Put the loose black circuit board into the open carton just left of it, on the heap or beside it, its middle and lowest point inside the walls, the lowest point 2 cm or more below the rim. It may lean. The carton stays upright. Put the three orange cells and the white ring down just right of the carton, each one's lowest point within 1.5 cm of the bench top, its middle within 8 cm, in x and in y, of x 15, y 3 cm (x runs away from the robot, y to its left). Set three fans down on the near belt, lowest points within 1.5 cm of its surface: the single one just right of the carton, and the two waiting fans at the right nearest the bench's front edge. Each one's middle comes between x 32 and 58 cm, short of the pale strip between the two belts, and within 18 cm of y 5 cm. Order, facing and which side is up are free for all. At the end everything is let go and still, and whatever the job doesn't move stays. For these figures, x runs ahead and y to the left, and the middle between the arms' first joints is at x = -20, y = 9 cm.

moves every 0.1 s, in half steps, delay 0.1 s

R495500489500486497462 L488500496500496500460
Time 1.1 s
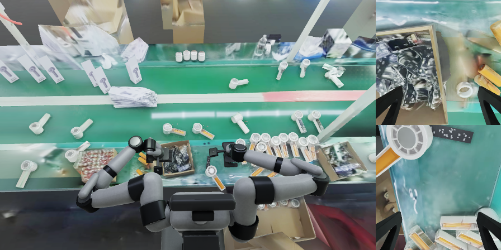C561 R556771349500600503498497600089e612684294 L465774346502600498400502495090e406714285

R489498480501470496462 L477498494500492500460
R489496480500474497475 L480500493500492500472e486442492
R490490490502472497500 L485502490500492500492e488434496
R488492489503462495500e489462492 L479498492500488503500
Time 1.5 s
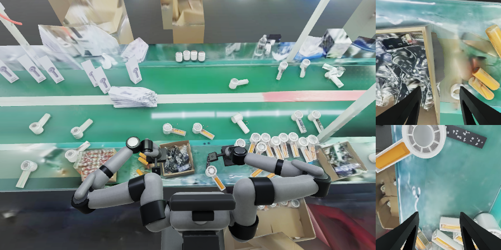C561 R555772346503600503481498598049e611682293 L462774345503600497401503489046e404707284

R487496481502458494500e487458491 L474494499502486504500
R492490497507460493500 L475502490499488502500
R486486502509458494500 L478502489499488502500
R489496485503458495500 L477500491500488503500
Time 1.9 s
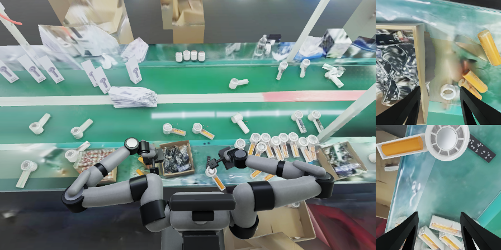C561 R554772342506600505453498588049e610676290 L457774345502600499402502480047e403693284

R490496483503458495500 L480498491502488501500
R493494485505460493500e488470489 L478498489499488502500
R492494484505460493500e486468492 L473496496500488503500e509456494
R489492495508458496500 L477496498502486501500
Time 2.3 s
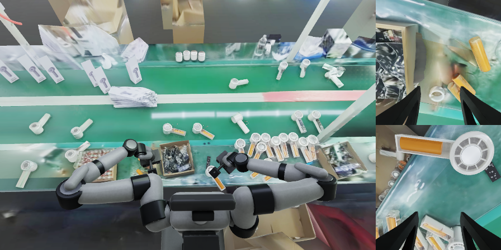C561 R553773336509599506431501572049e609673288 L453774342502600497404501471047e405680284

R484488501511456498500 L476494503503486502500
R489496487507458497500 L472492505505486503500
R489498485507458497500 L475498494502486501500
R488494489508460499500 L475496497502488501500
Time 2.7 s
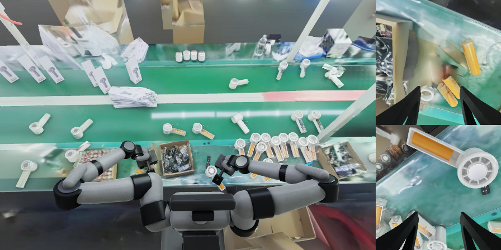C561 R551772335508599514412500548049e608669286 L449774341502600498408501461047e407674283

R488496486508460499500e487476491 L477494498503488502500e505484486
R488494486508458499500e486474492 L477496498502486501500e503488485
R487492494508456499500 L477492505503486502500
R483492496510458500500 L477492508503486502500
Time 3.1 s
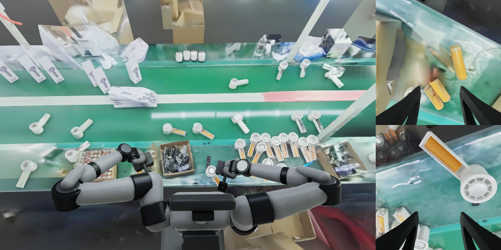C561 R550771332504598520402500522049e606666283 L444774340501600499412500453047e409669281

R489500485507458500500 L478498497502486501500
R485500480506456502500 L475498497502486501500
R488498486507460500500 L477496498502486501500e503492485
R489502485507464500500 L478498499502486501500e500498483
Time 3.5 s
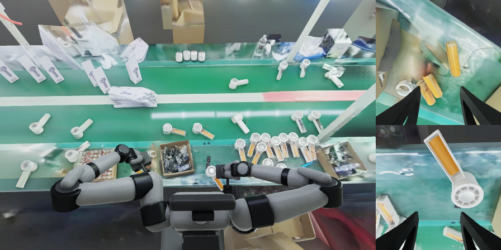C561 R549772329499597526400500494049e606665281 L440774337501600498417499444047e410667279

R488500489503474502500 L485496507504492501500
R488500489503476502500 L489496509504494501500
R489502492504472501500 L484500501502492501500
R489506485503472502500 L486502500502490501500
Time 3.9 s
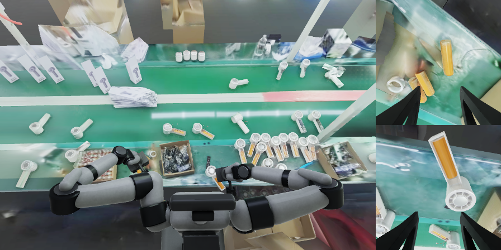C561 R547773327494596528403501476049e606664281 L438775337501600499420500440047e410666277

R490502490500480503500e505508496 L489500502502494501500
R495504494502484501500e508510496 L490500500500494500500e496508488
R491504491503484502500 L490500500500494500500e495510487
R487506484499480504500 L493498507503496500500
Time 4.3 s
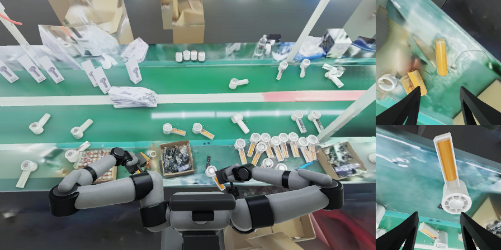C561 R547774327491595530406502465049e606665280 L434776336500600498424498435047e410666276

R487508484498480503500 L496496509504496501500
R490506490500484503500 L492502501
R494508491500484500500 L493504503500496500500
R494510491499484502500 L493506503500496500500
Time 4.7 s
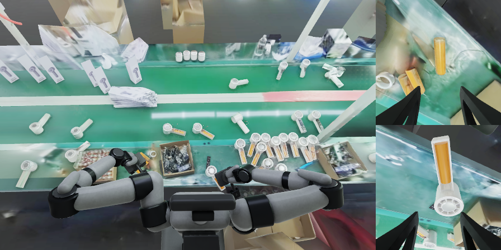C561 R546775326486595530411501455049e606666281 L434776337500600499425499434047e410667276

R495510494500484503500e508514503 L493508500502494501500
R497512490499486502500e509516501 L497510500e496514492
R494510491499488502500 L500510497500496497500e494516491
R489506492500486503500 L497502510503498500500
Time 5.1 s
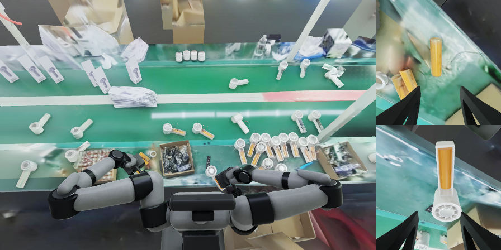C561 R547777325484594529415502448049e607667282 L433779335500600498428499430047e409668275

R490506493500486503500 L498496513
R493504493498492503500 L499502504
R496504492
R493502495
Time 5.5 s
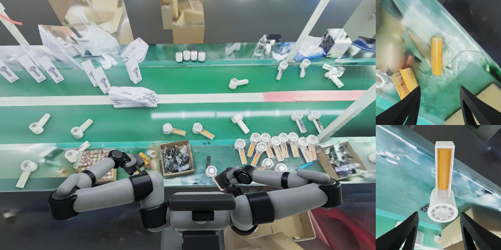C561 R546778325482594529418501443049e607668282 L432778336500600499428500431047e409669275

R493502495
R495500497
R495500497
R495500497
R495500497
R495500497
R495500497
R495500497
R497500498
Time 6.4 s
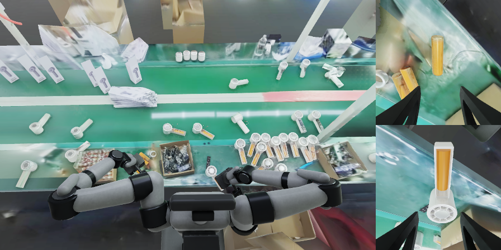C561 R546778325481594528418501443049e607668282 L432778336500600500428500431047e409669275

hold
hold
hold
R500526493
R502552487
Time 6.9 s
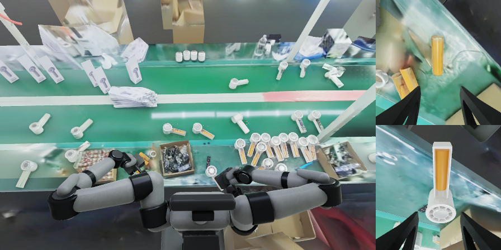C561 R545779325481594528418500443049e607670285 L432778336500600500428500431047e409669275

R503572485
R500576493
R498552499e509548526
R497536498e511542513
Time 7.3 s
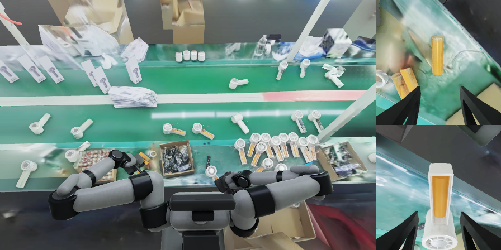C561 R546793322480594527419499442049e607676292 L432778336500600500428500431047e409669275

R500532503
R504524498501502498460
R502508504504500498460
R498498506503500500464
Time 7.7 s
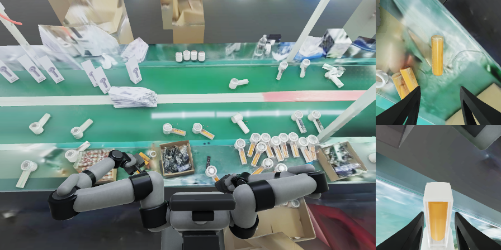C561 R546797322481594526418499442023e608681294 L432778336500600500428500431047e409669275

R497498508503500500477
R498498506503500500478
R497496505503500500478
R498484506
R500474507
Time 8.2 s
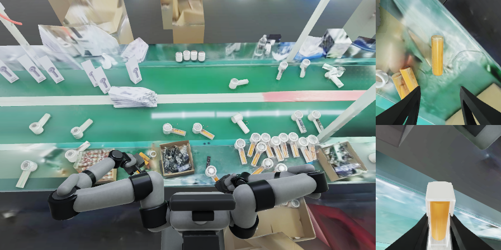C561 R546797322480594527419499442023e608680292 L432778336500600500428500431047e409669275

R498448506
R502432504
R498422503
R499422504
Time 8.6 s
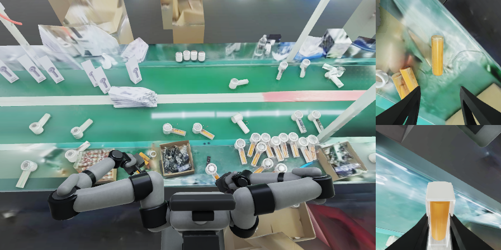C561 R546786322481594528419501442023e609674287 L432778336500600500428500431047e409669275

R499450504
R501478506
R499494502
R497496500
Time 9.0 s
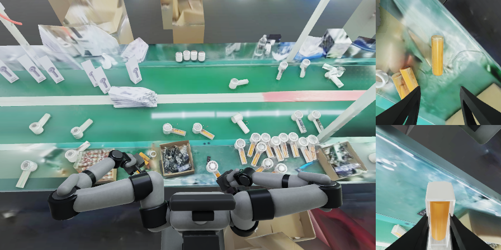C561 R546780322481594528419501442023e609670281 L432778336500600500428500431047e409669275

R497496500
R497496500
R497496500
R497496500
R497496500
R499496502
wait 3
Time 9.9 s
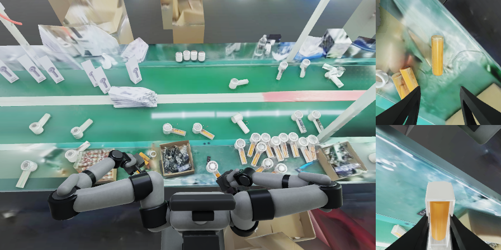C561 R546780322481594528418501442023e608670282 L432778336500600500428500431047e409669275

hold
R498498530500506500490
R498500558500510500490
R501504574501514498490
R504510567500516497490
R501508564501514498490
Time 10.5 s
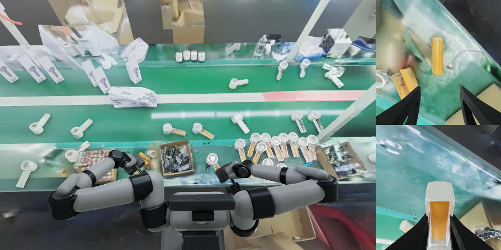C561 R545778335482594529413500450023e608672288 L432778336500600500428500431047e409669275

R503508568501516498490
R503508568498518499490
R503508568500516497490
R502508570500514497490
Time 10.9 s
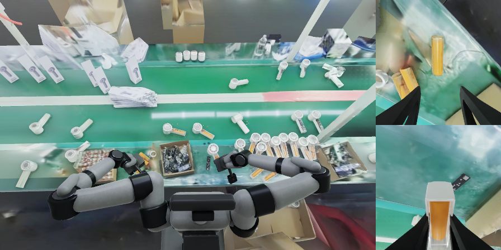C561 R545778350486594532408500460023e606674296 L432778336500600500428500431047e409669275

R501510567500516497490
R501508567500516497490
R500508566500516497490
R502508570500516497490
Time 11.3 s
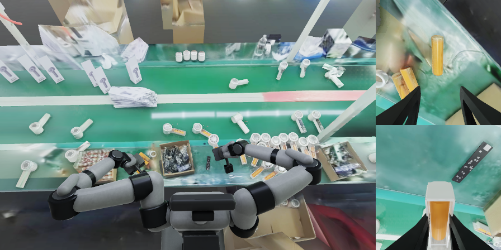C561 R545778363489594533405500470023e603677304 L432778336500600500428500431047e409669275

R503508566500516497490
R503508566500516497490
R501510567498516499490
R501508567500514497490
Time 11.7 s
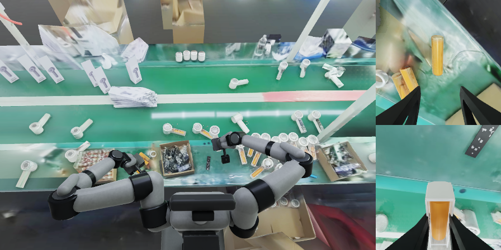C561 R546778378493594534402500481023e599681311 L432778336500600500428500431047e409669275

R500508566500516497490
R499510568498516499490
R500508566498516499490
R500510566500516497490
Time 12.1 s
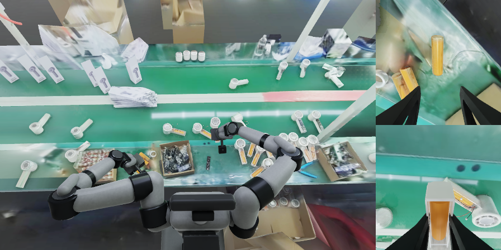C561 R546778392497594535400500492023e594686318 L432778336500600500428500431047e409669275

R499512568498516496490
R498512565498516499490
R496514564498516499490
R496522564497516498490
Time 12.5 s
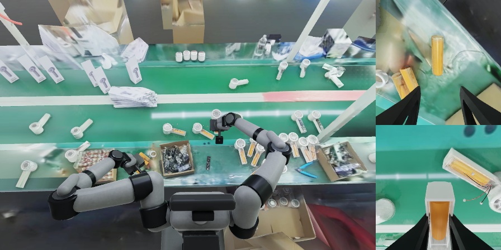C561 R546779406501594535400500503023e586691325 L432778336500600500428500431047e409669275

R496524561497514498490
R493538551500512497490
R495548541500512497490
R496552529498510499490
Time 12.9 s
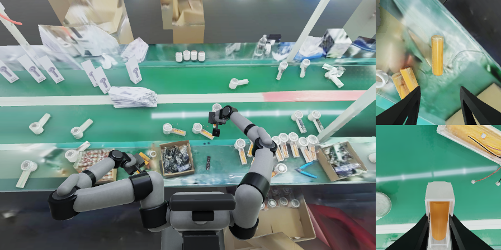C561 R547784418506594535401501514023e576697331 L432778336500600500428500431047e409669275

R492540521497506500490
R493534510
R492532501
R497530498
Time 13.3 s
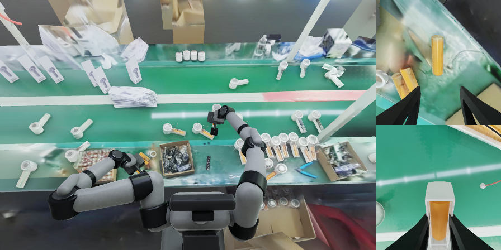C561 R546789421506594534401500516023e570702334 L432778336500600500428500431047e409669275

R501530496
R501522498
R500518500
R500518500
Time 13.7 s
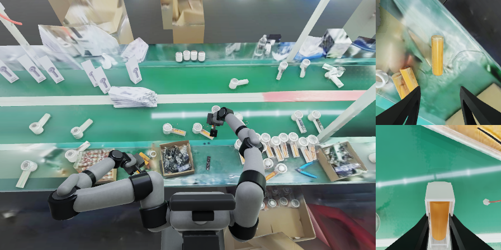C561 R546793421506594534401500516023e568704334 L432778336500600500428500431047e409669275

R501520498
R500520497
R500514497
R500510500501502498518
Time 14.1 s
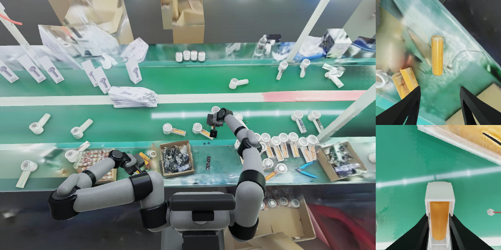C561 R546795421506594533401500516023e567705334 L432778336500600500428500431047e409669275

R500506500501500498518
R503506500500500497516
R502508497
R500508497
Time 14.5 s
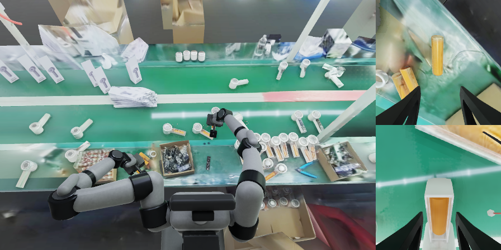C561 R546795421506594534401501517039e566705334 L432778336500600500428500431047e409669275

R502508497
R502508497
R503508495
R502506497
R505508496
R503508495
R502508497
R502508497
R503508495
R503508495
R503508495
R502508497
R502508497
R503508495
R503508495
R501480488497500500500
R500452483496500499500
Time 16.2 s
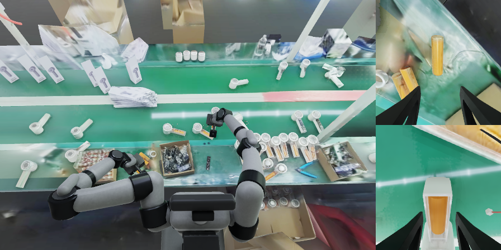C561 R544795420504594533401499516039e569703334 L432778336500600500428500431047e409669275

R504434456492500497500
R505432430488502496500
R507460421488502496507
R511480429491504496507
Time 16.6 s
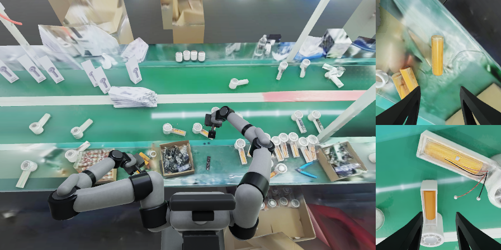C561 R540782408502596526401498515041e579695330 L432778336500600500428500431047e409669275

R509490433491504496505
R504494429488502496500
R503494431490502497500
R503498431490502497500
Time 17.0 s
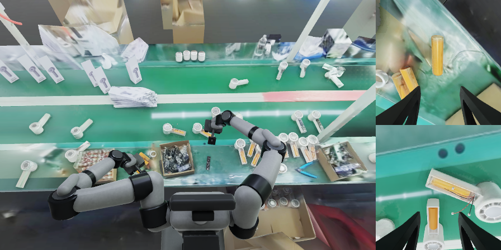C561 R538779394501598519401499515045e586690325 L432778336500600500428500431047e409669275

R502502428490502497500
R499504428490502497500
R499506428490502497500
R499506428490502497500
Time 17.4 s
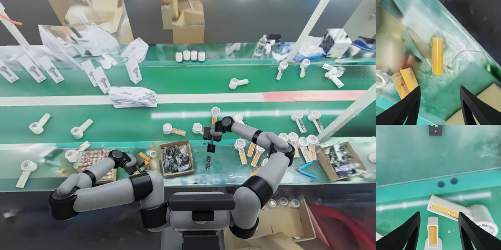C561 R536779380500599512401498515045e591686320 L432778336500600500428500431047e409669275

R501506427488502496500
R501506432490502497500
R503504458495502497500
R505506465495502497500
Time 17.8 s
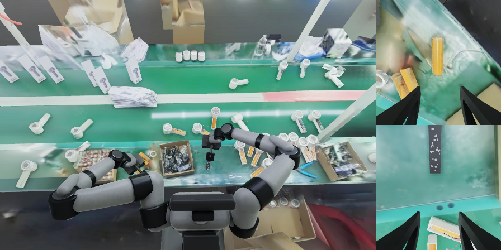C561 R534779367499600506401498514045e594684317 L432778336500600500428500431047e409669275

R504506466493502495500
R505508462492502497500
R506506470495502497500
R507506476
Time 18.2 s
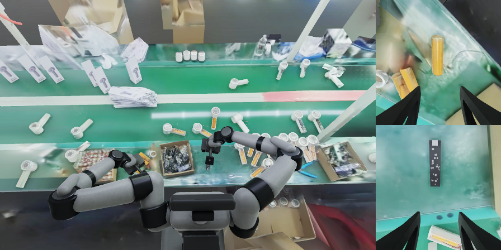C561 R533778361499600503401498514045e595683316 L432778336500600500428500431047e409669275

R507506480495502497500
R506506482
R507506483
R507508483
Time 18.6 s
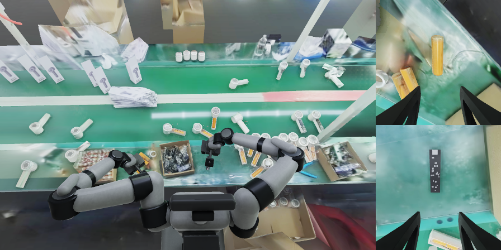C561 R532778359498600502401498514045e596682315 L432778336500600500428500431047e409669275

R509508484
R508506486498502496500
R508506489
R509506494
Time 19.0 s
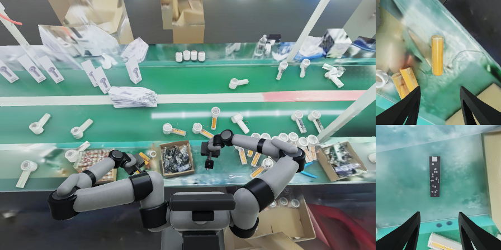C561 R531778357498600501401498514045e596682314 L432778336500600500428500431047e409669275

R511508495
R511508495
R511508495
R511508495
R511508495
R507504497
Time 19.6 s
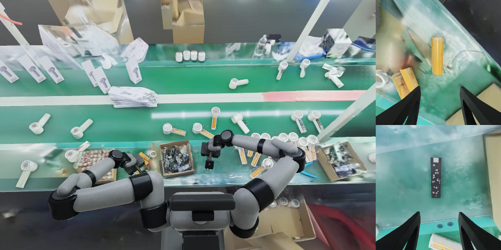C561 R532779356499600501401499515045e596682314 L432778336500600500428500431047e409669275

R503504500
hold
hold
R503524492
R502544487
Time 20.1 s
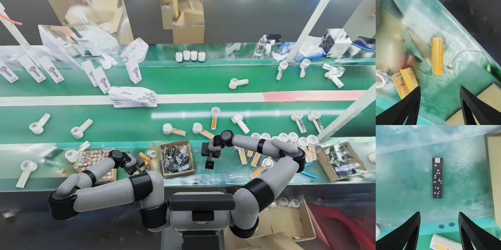C561 R533779356500600501401500516045e596683314 L432778336500600500428500431047e409669275

R500566486
R494576491
R493562495
R493556495
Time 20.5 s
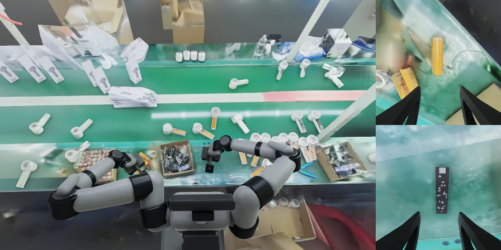C561 R534792354502600500401502516045e595689316 L432778336500600500428500431047e409669275

R493556500
R496546499
R493532495
R492516501
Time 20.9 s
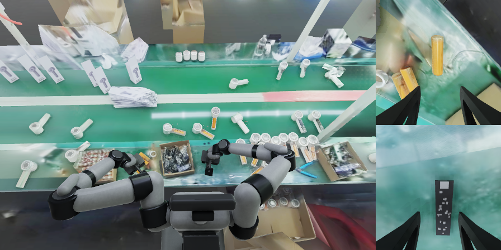C561 R534800353502600500401502516045e594694318 L432778336500600500428500431047e409669275

R495512504
R493510503
R495510504
R493508503500500503460
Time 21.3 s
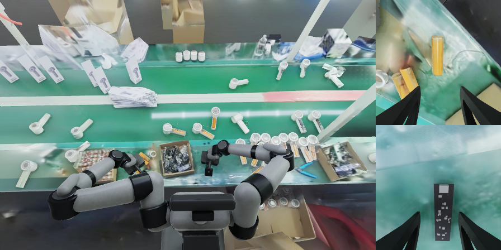C561 R534802354502600500401502516045e594695318 L432778336500600500428500431047e409669275

R496506502500500503460
R493504503500500503468
R493502503500500503481
R493502503500500503481
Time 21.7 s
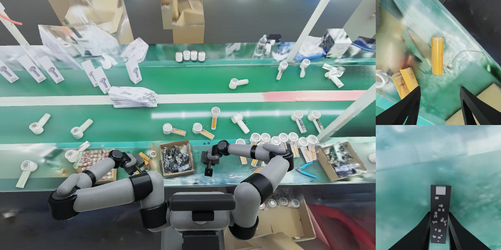C561 R534802353502600500401502516019e594695318 L432778336500600500428500431047e409669275

R494502501500500503481
R494490501
R495476504
R493448503
R497426505
R500416507
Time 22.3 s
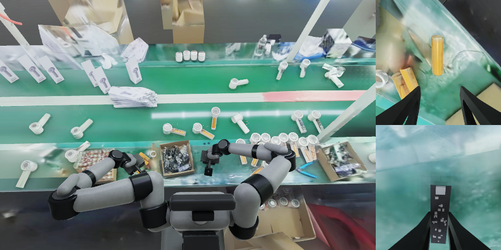C561 R533795353500600499401500516019e595691317 L432778336500600500428500431047e409669275

R499416509
R501448506
R499478504
hold
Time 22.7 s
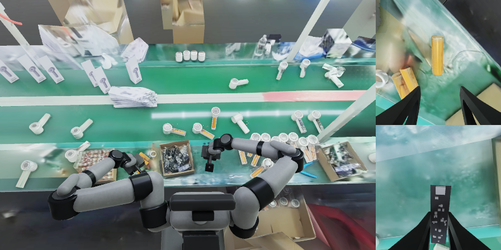C561 R533784355500600501401500517019e596684314 L432778336500600500428500431047e409669275

hold
hold
hold
hold
hold
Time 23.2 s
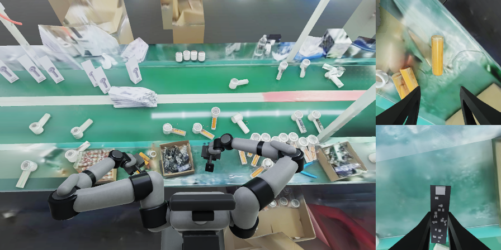C561 R533784354500600500401500516019e596684314 L432778336500600500428500431047e409669275

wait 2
R485480504
R468458507
R444460514503496500490
R427472519
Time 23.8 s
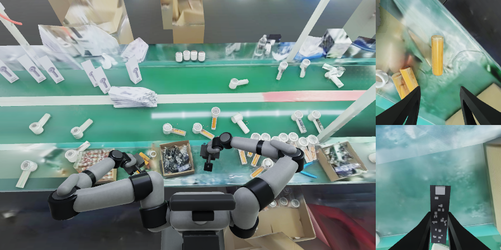C561 R529779355501600499401501516019e594684316 L432778336500600500428500431047e409669275

R425486516
R427492519502498501490
R429498521
R426502514
